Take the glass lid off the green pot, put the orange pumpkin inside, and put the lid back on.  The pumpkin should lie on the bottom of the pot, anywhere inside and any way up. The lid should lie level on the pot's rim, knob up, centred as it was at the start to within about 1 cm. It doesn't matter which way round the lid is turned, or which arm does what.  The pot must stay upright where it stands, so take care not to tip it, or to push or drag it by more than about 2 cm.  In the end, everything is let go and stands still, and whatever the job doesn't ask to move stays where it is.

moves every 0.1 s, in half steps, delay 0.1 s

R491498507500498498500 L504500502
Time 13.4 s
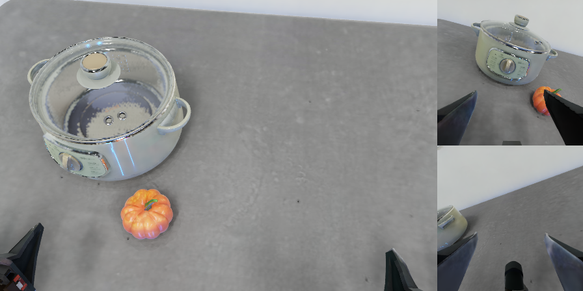C556 R561614286489519597592540503087 L432619299531528591593470478087

R479496512 L508502501498500502500
R460490526500494496500 L510500503496500504500
R450482537501492494500 L511498505495500507500
R459476534506494495500 L509492505
R459470534508496495500 L509492505500498504500
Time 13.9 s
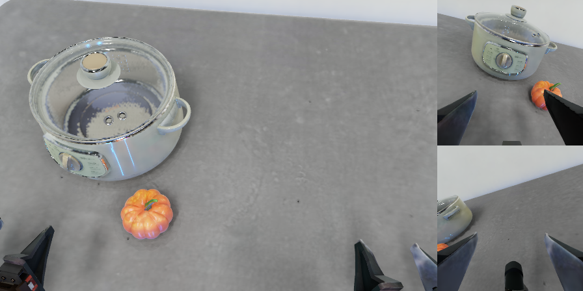C556 R552615291482524596593536508087 L435621299532533589593472477087

R450474539503494494500 L513494507499498506500
R440474544503492492500 L515492507497500506500
R459478532506494495500 L509490507
R457480531506494495500 L511492507498498504500
R445482536501492494500 L517494506497500506500
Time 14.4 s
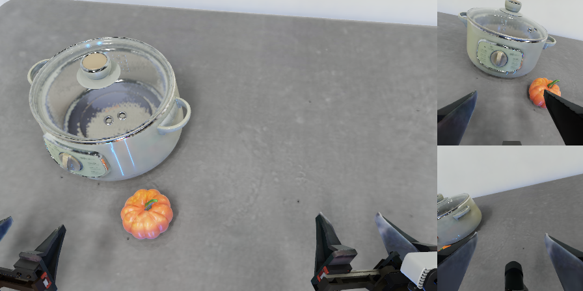C556 R541611299477524594594531515087 L438622299531538587594476477087

R438480543501490492500 L521492508497500506500
R457486531503492494500 L513492507
R457488531501492494500 L513492507498498504500
R445488536501490494500 L519494508494500505500
R436486541501488492500 L523494510495500507500
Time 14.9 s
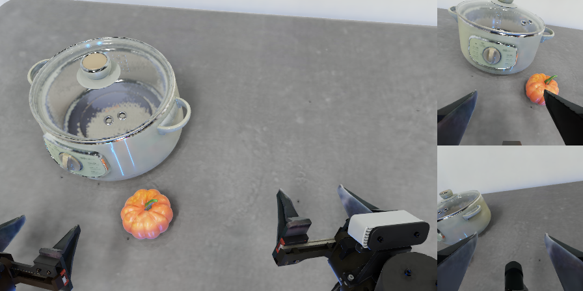C556 R528609307471526592594526522087 L443622300530544585595481476087

R455490529501492494500 L515492509
R453490529501492494500 L513492507498498504500
R441492534499490492500 L517494508496500504500
R434490539499488492500 L521496508495502507500
R454496527499490494500 L515494507
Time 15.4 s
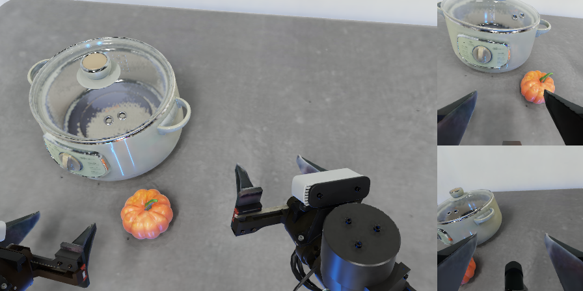C556 R515606316466527590593521529087 L448623301529550582596486475087

R453500527499490492500 L515494507496500504500
R441498534499488490500 L519496508494500505500
R431494537499486490500 L523498508493500507500
R452500525497488492500 L515500505494500505500
R452502525497488492500 L513500505494500505500
